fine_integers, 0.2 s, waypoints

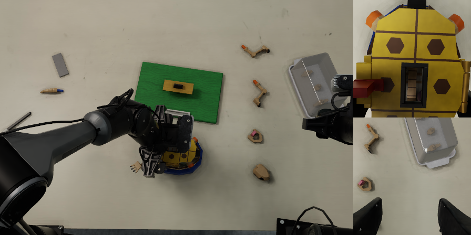R 228 -311 197, 40 -2 -92, -6 -100 -1, 59. L 212 31 44, -5 -25 -97, -99 15 1, 84. Camera 7 -7 865, 33 1 -94, 0 -100 -1
22842,-31051,19658,30692,-878,6407,5903,21151,3108,4445,19148,-22154,2412,8416

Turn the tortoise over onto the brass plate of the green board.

23970,-31834,19677,30060,-361,6935,6099,21217,3106,6015,19135,-22187,2436,7604
